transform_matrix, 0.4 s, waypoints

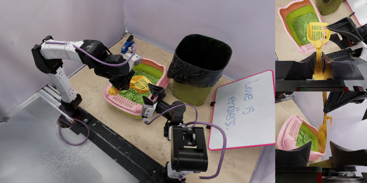R 218 -11 214, 1 100 10, 38 -9 92, 67. L 153 54 274, 65 -18 -74, -27 -96 0, 22. Camera -272 -337 938, 50 39 -78, 61 -79 0
right matrix: -0.924 0.382 0.009 0.218 -0.029 -0.093 0.995 -0.011 0.381 0.920 0.097 0.214; gripper: 0.067
left matrix: 0.711 -0.265 0.651 0.153 -0.199 -0.964 -0.176 0.054 0.674 -0.004 -0.738 0.274; gripper: 0.022

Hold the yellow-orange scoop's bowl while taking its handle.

right matrix: -0.924 0.382 0.028 0.224 -0.012 -0.100 0.995 -0.008 0.383 0.919 0.097 0.217; gripper: 0.066
left gripper: 0.000
